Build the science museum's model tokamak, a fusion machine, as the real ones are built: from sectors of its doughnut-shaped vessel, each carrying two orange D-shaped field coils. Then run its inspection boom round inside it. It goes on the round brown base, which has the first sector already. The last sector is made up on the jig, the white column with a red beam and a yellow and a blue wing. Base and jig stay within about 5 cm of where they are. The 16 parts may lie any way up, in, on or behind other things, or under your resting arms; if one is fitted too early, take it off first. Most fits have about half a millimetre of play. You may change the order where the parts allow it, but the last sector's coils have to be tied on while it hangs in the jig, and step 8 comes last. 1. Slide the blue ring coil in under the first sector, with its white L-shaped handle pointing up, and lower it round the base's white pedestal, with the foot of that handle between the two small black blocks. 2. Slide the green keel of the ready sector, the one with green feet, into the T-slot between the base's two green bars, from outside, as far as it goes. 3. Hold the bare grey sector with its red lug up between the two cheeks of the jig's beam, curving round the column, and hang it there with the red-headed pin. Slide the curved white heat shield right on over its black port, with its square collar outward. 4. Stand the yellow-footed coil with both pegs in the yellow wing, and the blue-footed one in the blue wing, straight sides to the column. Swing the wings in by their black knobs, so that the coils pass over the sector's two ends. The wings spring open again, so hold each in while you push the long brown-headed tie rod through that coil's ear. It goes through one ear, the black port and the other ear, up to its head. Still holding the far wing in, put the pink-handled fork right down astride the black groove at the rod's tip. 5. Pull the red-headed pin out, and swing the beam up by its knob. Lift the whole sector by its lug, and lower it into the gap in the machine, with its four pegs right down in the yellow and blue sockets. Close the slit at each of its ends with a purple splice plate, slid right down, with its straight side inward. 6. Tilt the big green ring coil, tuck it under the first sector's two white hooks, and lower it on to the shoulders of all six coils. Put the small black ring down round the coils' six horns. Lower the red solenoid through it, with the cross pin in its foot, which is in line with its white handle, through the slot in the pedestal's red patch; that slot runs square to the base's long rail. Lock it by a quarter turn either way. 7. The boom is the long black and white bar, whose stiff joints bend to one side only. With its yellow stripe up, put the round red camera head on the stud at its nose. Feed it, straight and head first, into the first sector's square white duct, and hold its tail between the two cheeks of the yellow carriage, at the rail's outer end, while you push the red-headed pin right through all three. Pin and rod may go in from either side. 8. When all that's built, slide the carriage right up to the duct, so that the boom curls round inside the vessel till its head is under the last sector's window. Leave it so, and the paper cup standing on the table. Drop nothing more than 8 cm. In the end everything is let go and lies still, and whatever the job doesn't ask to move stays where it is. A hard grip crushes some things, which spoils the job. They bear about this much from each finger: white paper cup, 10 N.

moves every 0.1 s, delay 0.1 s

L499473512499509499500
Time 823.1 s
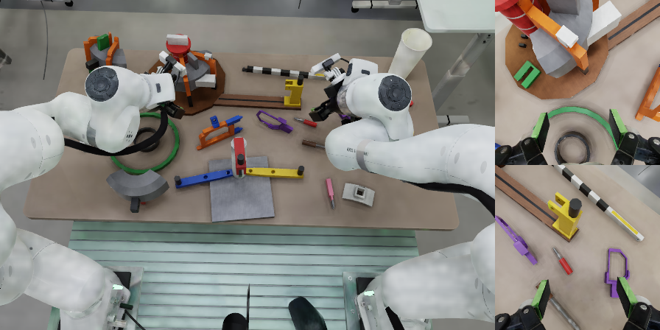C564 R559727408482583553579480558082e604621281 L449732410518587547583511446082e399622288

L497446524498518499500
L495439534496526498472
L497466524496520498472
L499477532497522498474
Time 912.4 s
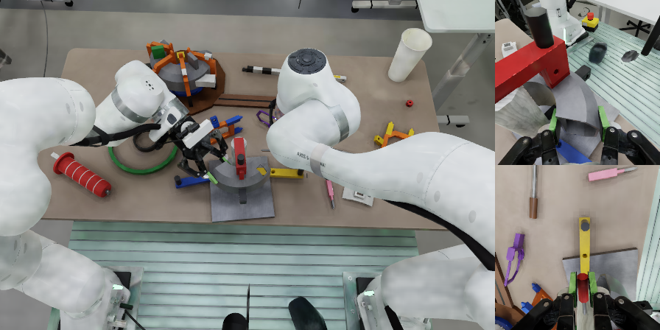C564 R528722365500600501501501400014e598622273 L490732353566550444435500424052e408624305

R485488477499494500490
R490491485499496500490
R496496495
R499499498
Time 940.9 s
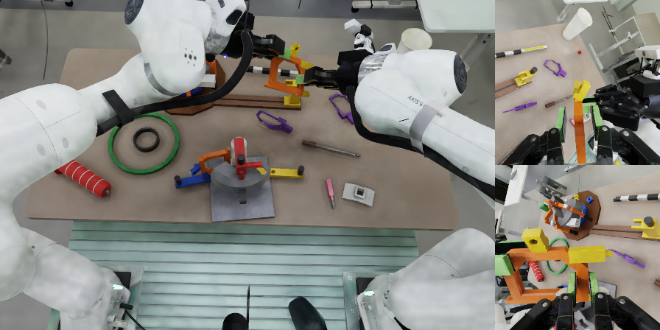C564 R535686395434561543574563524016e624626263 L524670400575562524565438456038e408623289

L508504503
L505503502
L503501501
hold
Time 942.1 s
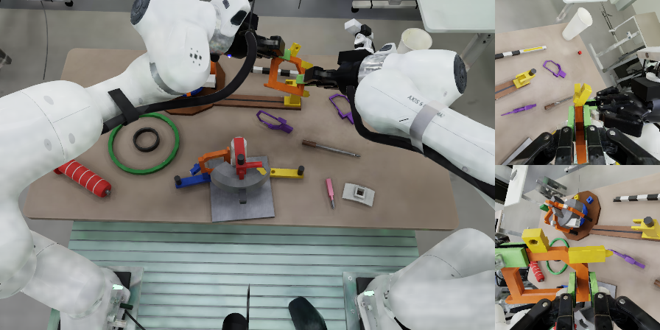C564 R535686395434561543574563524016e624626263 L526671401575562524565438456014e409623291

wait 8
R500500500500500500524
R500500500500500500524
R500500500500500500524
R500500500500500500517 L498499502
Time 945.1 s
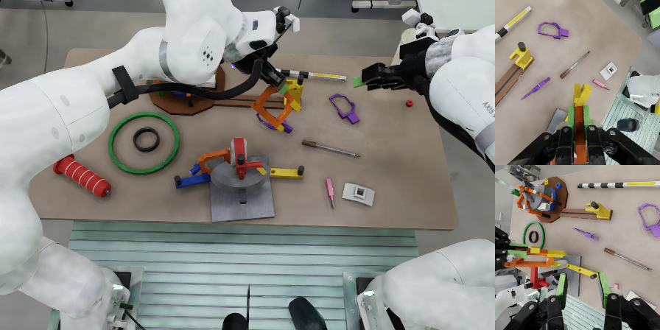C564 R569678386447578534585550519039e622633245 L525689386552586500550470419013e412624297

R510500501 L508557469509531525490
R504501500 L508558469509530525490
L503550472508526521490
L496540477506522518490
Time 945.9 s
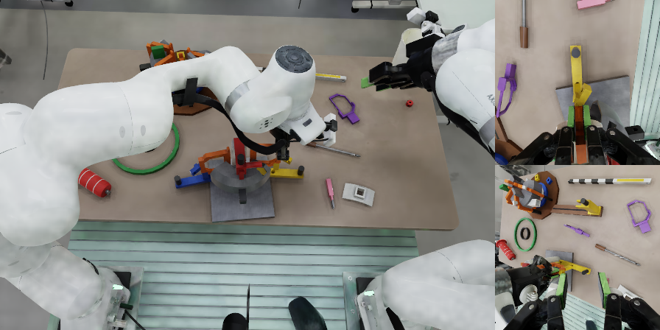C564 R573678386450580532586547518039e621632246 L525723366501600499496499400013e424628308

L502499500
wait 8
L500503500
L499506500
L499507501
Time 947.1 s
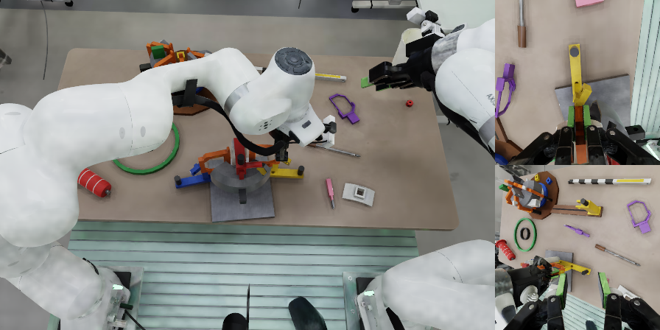C564 R573678386450580532586547519039e621632247 L525724366501600499495499400013e424628308

L499506501
L499506502
L499507501
L499507501
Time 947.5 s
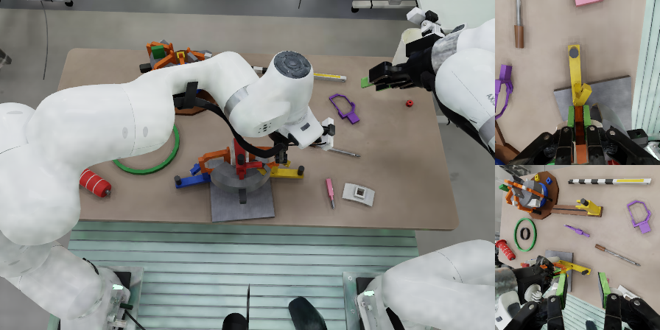C564 R573678386450580532586547519039e621632247 L525727366501600499495499400013e424628309

L499506501
L500506500
L500505500
L500502500
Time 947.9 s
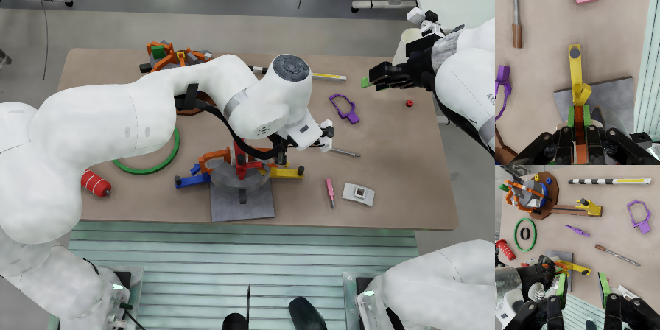C564 R573678386450580532586547519039e621632247 L525729366501600499495499400014e424629309

hold
hold
L500501500500500500524
L500500500500500500524
L500500500500500500524
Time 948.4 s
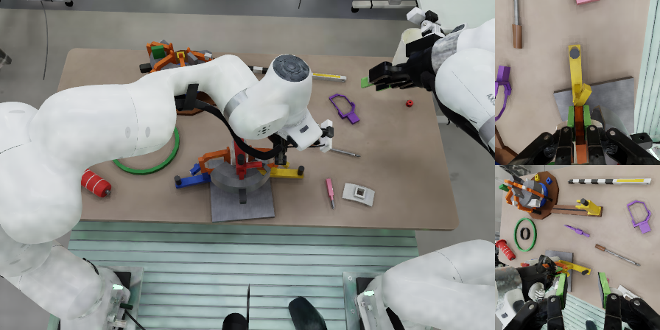C564 R573678386450580532586547519039e621632247 L525729366501600499495499400018e424629309

L500499500500500500515
L500499500500500500506
hold
hold
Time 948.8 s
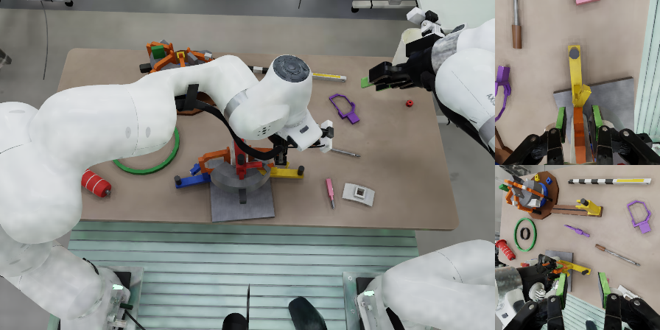C564 R573678386450580532586547519039e621631248 L525729366501600499495499400038e424629309

hold
R504490495499485490500 L499491500
R507481491498470480500 L499482500
R510477491495463480500 L499469500
R510484493493462484500 L500463499
R512495490491460490507 L500476500
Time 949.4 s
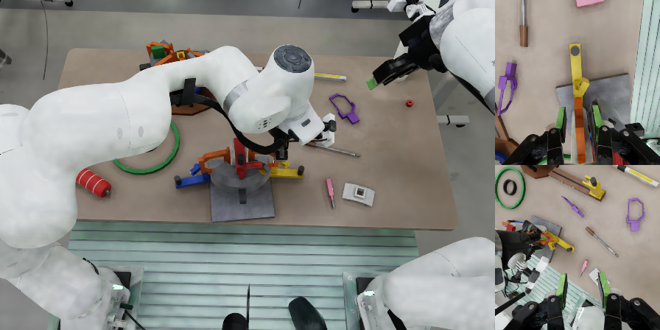C564 R575672382461592509579528554039e621627259 L525720366501600499495499400038e423628308

R511495490490460494507 L500493499
R511501491488460500509 L500505500
R511505491488460503500 L501503500
R510510491487462510505
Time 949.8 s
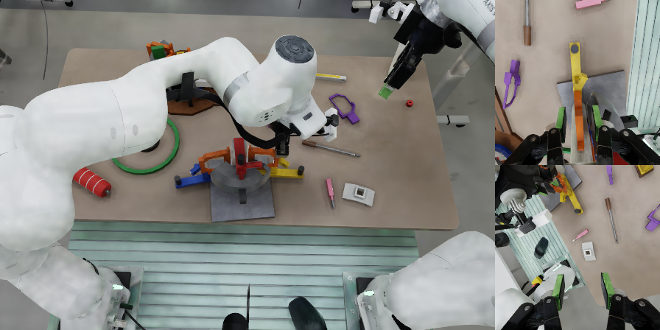C564 R579673377471592475537535586048e617622279 L525717366501600499495499400038e423627307

R509513491486463514500
R510521491486465519500
R509526492487467521500
R509535492487471526500
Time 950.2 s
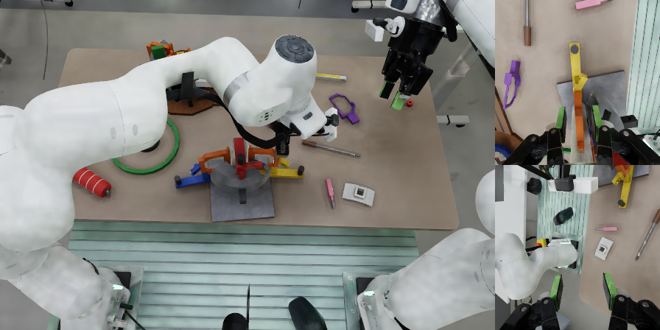C564 R582680373475578443479553582052e609622298 L525716366501600499495499400038e423627307

R510540491487473529500
R508553492488476532500
R508561492489478533500
R507567493491482533500
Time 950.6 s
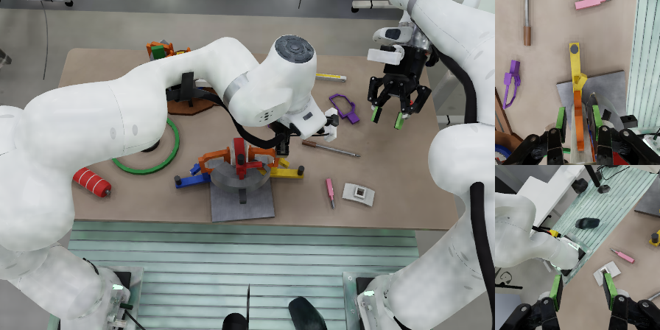C564 R585699369472553420428544554052e599628316 L525717366501600499495499400038e422627307

R507568494493485531500
R504569496495489528500
R504569497495491526500
R503560499497495516500
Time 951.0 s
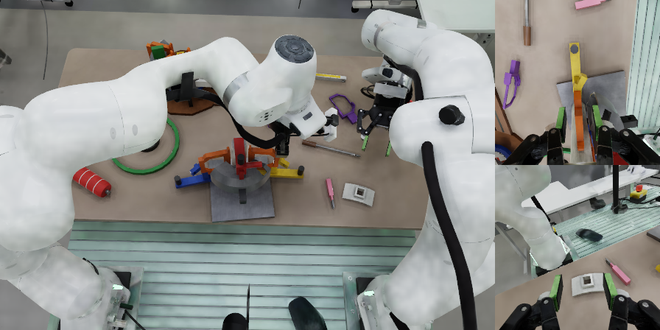C564 R587727366471532410407513534052e594639334 L525717366501600499495499400038e422627307

R504555500500497512500e559522526
R503549499500498508500e545521521
R500540498499499505500e530519517
R500515500
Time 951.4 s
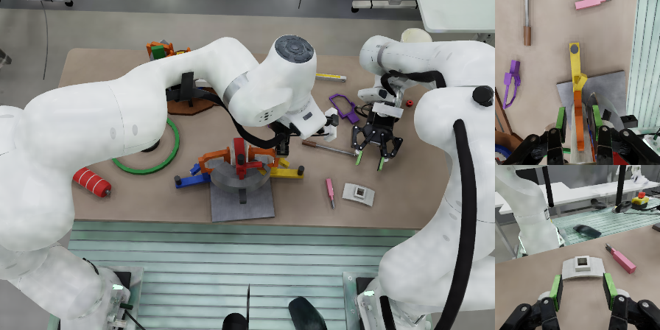C564 R588746365470525408405501531052e608647344 L525717366501600499495499400038e422627307

R500497502
R500495500
hold
R501501499
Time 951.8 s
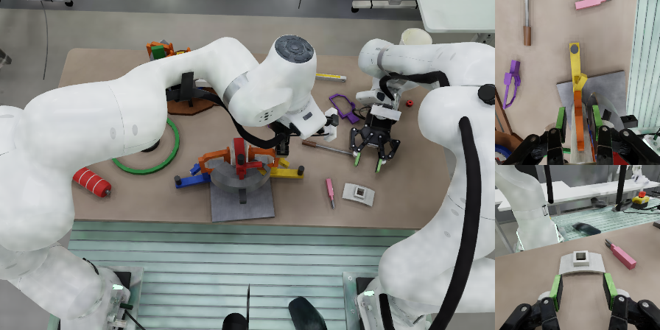C564 R588747365470526408405500531052e611649345 L525717366501600499495499400038e422627307

hold
hold
R497504489
R495507480
R493508476501499500500
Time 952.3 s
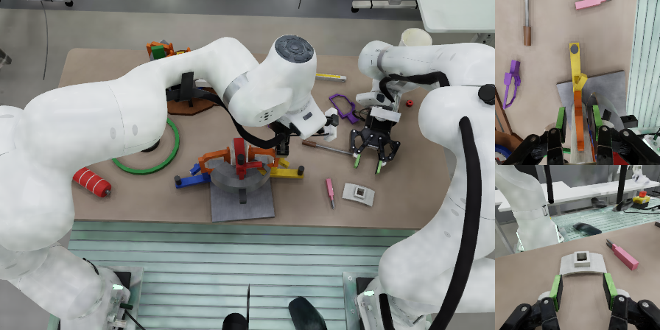C564 R588749363470525408405500531052e611648345 L525717366501600499495499400038e422627307

R495503487e512493492
R496501491e516495493
R498502491
R498505488
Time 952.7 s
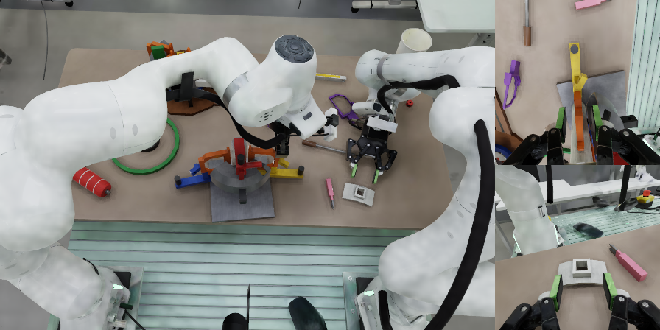C564 R586750357471526408405500530052e613645342 L525717366501600499495499400038e422627307

R494503491
R496501493e511497495
R499500496e517499496
R500501495
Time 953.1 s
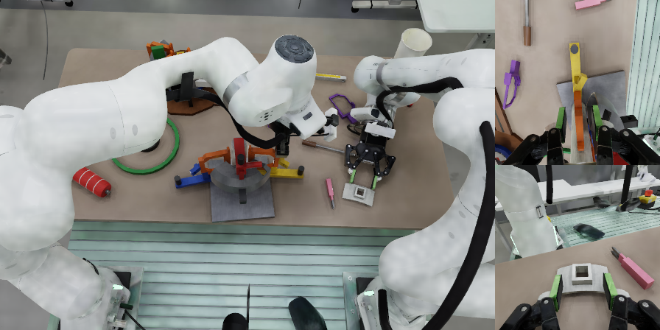C564 R584751354472526408404500530052e615644341 L525717366501600499495499400038e422627307

R499502494
R495503492
R497502495e508499497
Re510500497
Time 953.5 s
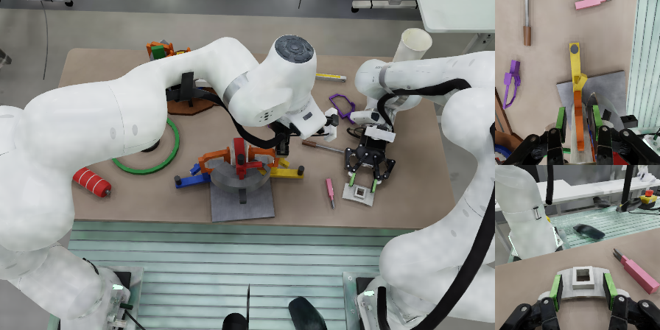C564 R584752352471526408404500530052e618644340 L525717366501600499495499400038e422627307

R501500500500501500460
R500501500500500500460
R499500500500500500460
R500500500500500500460
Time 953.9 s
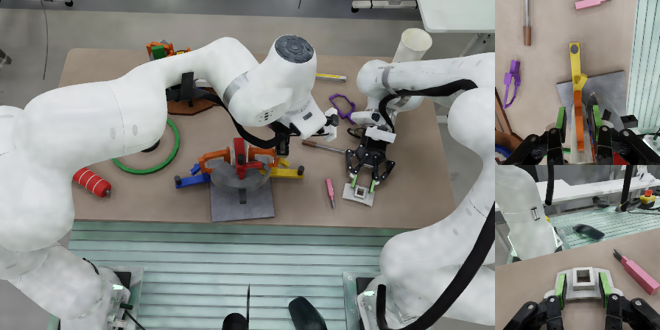C564 R584752352471526408405500530037e620644339 L525717366501600499495499400038e422627307

R502499500500501500467
R500499500500500500472
R499499500500500500472
R500500500500500500472
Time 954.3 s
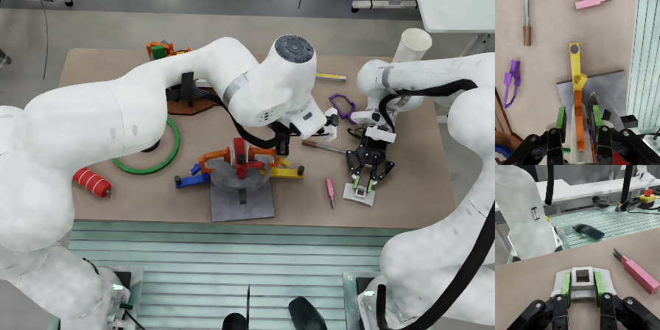C564 R584752352471526408405500530028e620644339 L525717366501600499495499400038e422627306

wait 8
R500492500 L475485505500491500500
R500485500 L450470510500482500500
R499473501 L430466513500478500500
R499467502502500500490e503485481 L432476510500478500500
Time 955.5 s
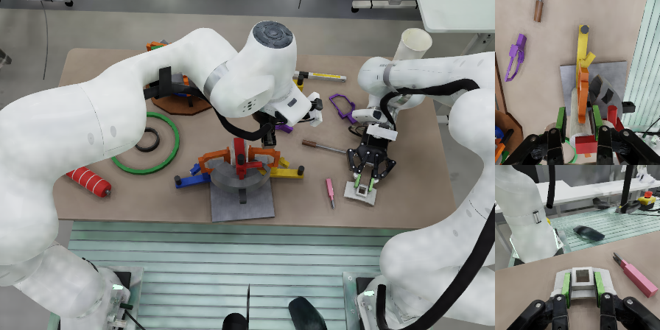C564 R584748352471526408405500530028e619642337 L511709369501600499513499401038e416625299

R494457507512498499490e491470462 L434489512499478501500
R491450513522496497490 L432488514500478500500
R475446503531494496490 L431487512500478500500
R460449491533493496490 L432489510500478500500
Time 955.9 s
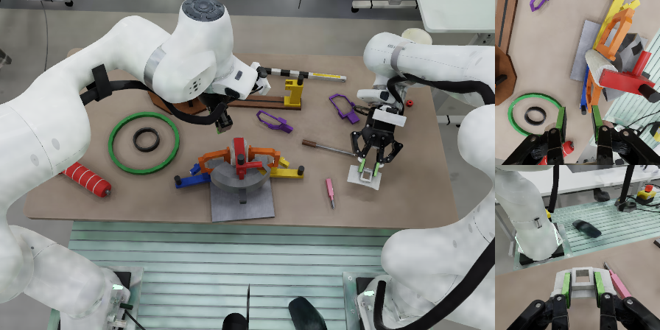C564 R581730356475547415403496526028e613631319 L483702375501600500545499410038e406623285

R452462480534493496490 L442492510499480500500
R447464478535493497490e471494385 L451492510500483500500
R443474474534494498490 L469495505500489500500
R445482473532494497490 L479496503500493501500
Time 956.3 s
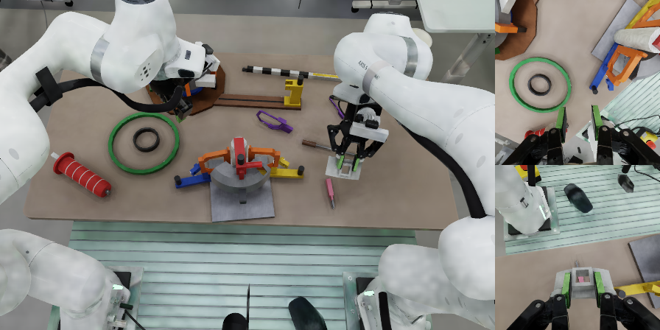C564 R561713350487583446401493512028e594623276 L460698379501600500567499426038e401624275

R443491474531494497490 L491498501500497501500
R440493472530495497490e529526434 L496499501
R440501471529495498490e538523452
R440506471527495498490
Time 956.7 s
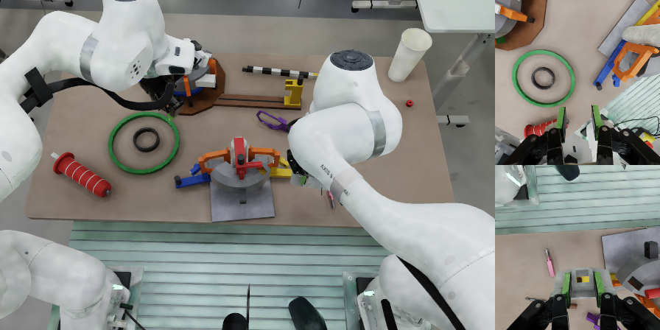C564 R538708338495599488400495500028e596634242 L456698380501600500570499429038e400624273

R443515475525496497490
R443520478523496497490
R445530482514497499490e489501500
R449536485507499500490e482489516
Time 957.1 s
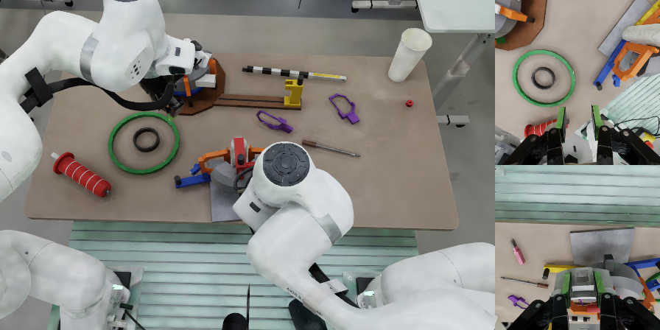C564 R514714327499598522400500492028e601641231 L456698380500600500570500429038e400624273

R465538500
R480536512
R497525516
R500515510
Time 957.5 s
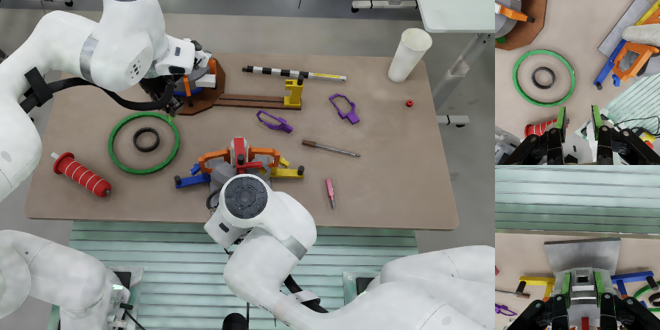C564 R503729328499597525400501492028e594637237 L456698380500600500570500429038e400624273

R501504504
hold
R497499499
R498499499
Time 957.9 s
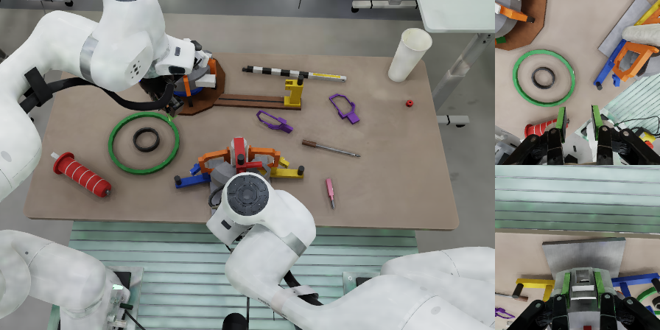C564 R503732330499597526400501491028e592636239 L456698380500600500570500429038e400624273

R498499499
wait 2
R499500503
R499501506501500501490
R498501507
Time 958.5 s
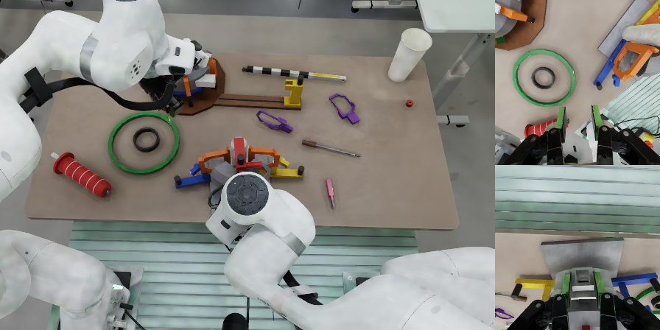C564 R503732330498597525400500491028e592636239 L456698380500600500570500429038e400624273

R499501506
R499500505
R499499507
R499500507
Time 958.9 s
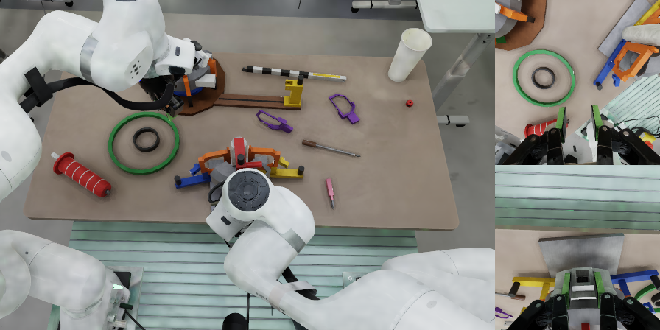C564 R502732333497597526400500491028e590635240 L456698380500600500570500429038e400624274

R499500507
R499500507
R499500508
R499500508
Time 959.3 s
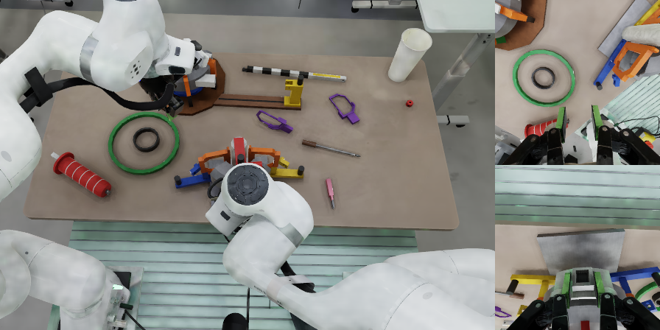C564 R502732335497597526400500491028e589634242 L456698380500600500570500429038e400624274

R500500507
R499500506
R499500507
R499500506
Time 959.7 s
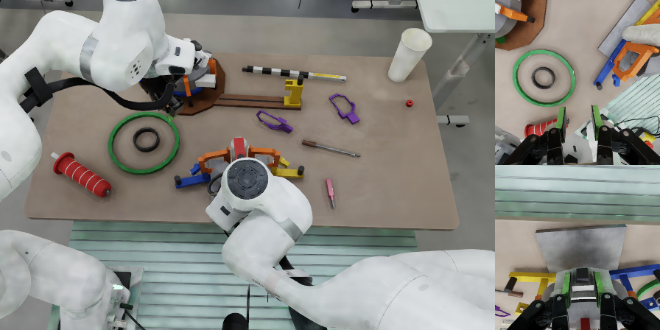C564 R502732338497597526400500491028e588634244 L456698380500600500570500429038e400624274

R500500507
R499499507
R499500506
R499500504
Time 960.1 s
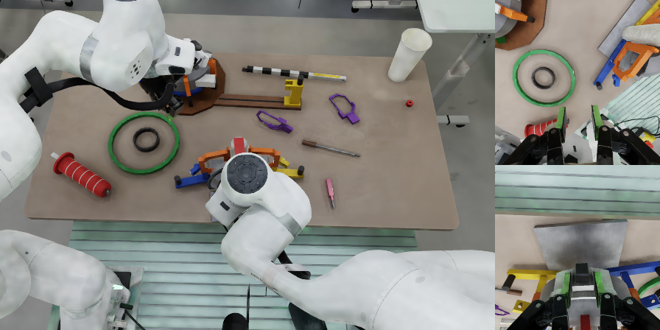C564 R502732340497597526400500491028e587633245 L456698380500600500570500429038e400624274

hold
hold
hold
R500500501500500500526
R500500500500500500526
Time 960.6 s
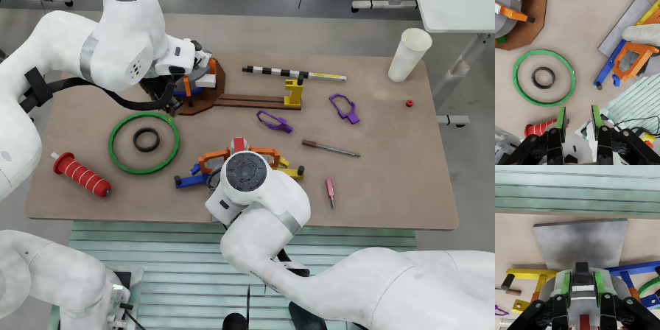C564 R502732341497597526400500491028e586633246 L456698380500600500570500429038e400624274

R500500500500500500526
R500500499500500500519
R500500499500500500512
hold
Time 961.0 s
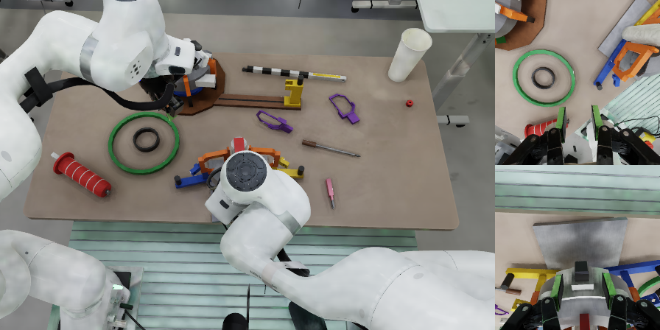C564 R502732341497597526400500491052e586633246 L456698380500600500570500429038e400624274

hold
hold
R500490496
R501480494
R504464492
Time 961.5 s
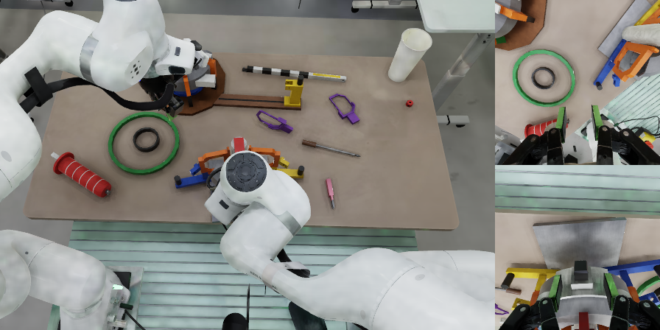C564 R501730340497596526400499491053e587633245 L456698380500600500570500429038e400624274

R507456491
R520449499499500500495
R532446505499500500495e526504488
R546449511499500500488e529504489
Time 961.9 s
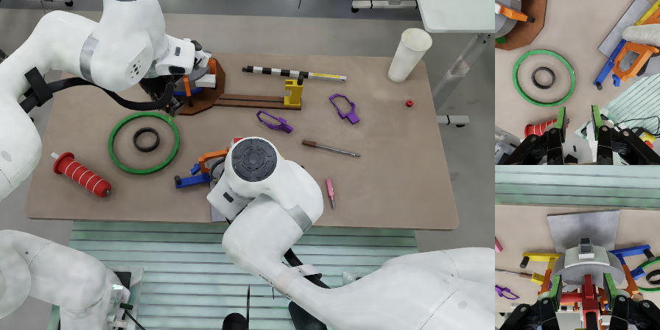C564 R506712339497596526400499492050e594636238 L456698380500600500570500429038e400624274

R549454509500499500493
R548460509500499500494
R545464509
R525481505
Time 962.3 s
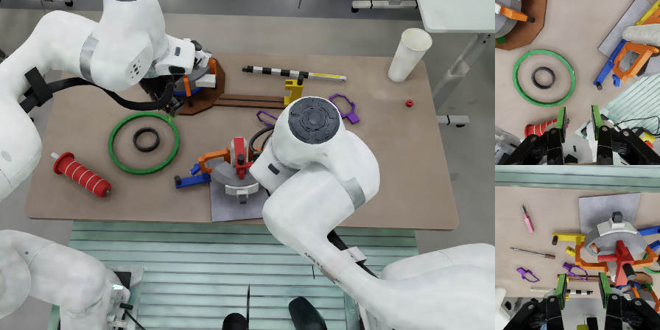C564 R525693343497596526400499491041e603639234 L456698380500600500570500429038e400624274

R508494501e509497504
R498503498e506496504
hold
hold
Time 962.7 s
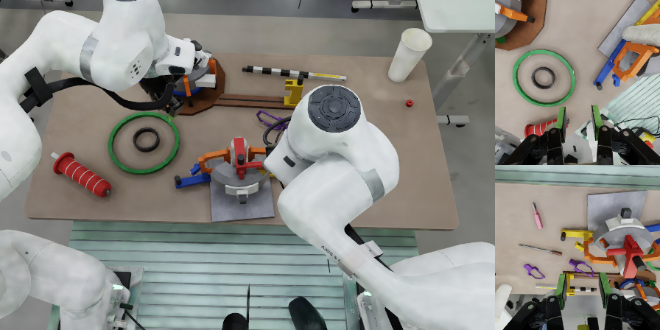C564 R530690344497597526400499491041e606639233 L456698380500600500570500429038e400624274

hold
R500499501e499500500
R500499501500501500500e499499501
R500499501500502500500e500499502
R499500500499504501500e500498503
